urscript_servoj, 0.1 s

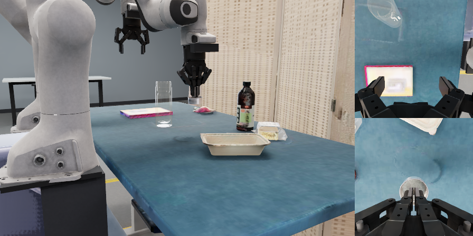R joints 8 -5 11 -146 0 143 63, 432 -110 159, 3 -1 -100, -100 -1 -3, 3. L joints -1 -40 1 -154 -1 113 44, 327 246 299, -2 -2 -100, -100 -2 2, 85. Camera -67 -983 258, 44 88 -19, 90 -44 0
servoj([0.1313, -0.0892, 0.1888, -2.5510, -0.0024, 2.4908, 1.0925]) # right
rq_move(247) # right
servoj([-0.0108, -0.7050, 0.0105, -2.6849, -0.0187, 1.9644, 0.7753]) # left
rq_move(0) # left

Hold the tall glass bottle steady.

servoj([0.1365, -0.1111, 0.1861, -2.5581, 0.0320, 2.4463, 1.0513]) # right
rq_move(254) # right
